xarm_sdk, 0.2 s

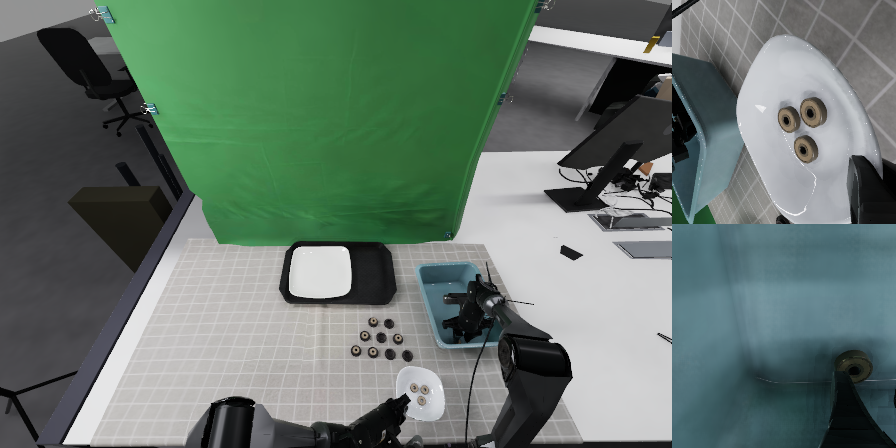R 303 -350 37, -16 1 -99, 1 -100 -1, 29. L 106 -123 83, 40 -63 -66, -37 55 -75, 3. Camera -48 33 923, 69 1 -72, 0 -100 -2
right.set_servo_cartesian([303.4, -349.6, 37.5, -179.6, 9.5, 0.5])
right.set_gripper_position(244)
left.set_servo_cartesian([106.4, -123.2, 83.0, -131.7, -1.1, -147.0])
left.set_gripper_position(29)

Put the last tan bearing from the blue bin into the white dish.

right.set_servo_cartesian([304.4, -346.2, 29.5, -180.0, 9.4, 0.5])
right.set_gripper_position(237)
left.set_servo_cartesian([106.5, -123.2, 82.9, -131.7, -1.1, -147.0])
left.set_gripper_position(0)
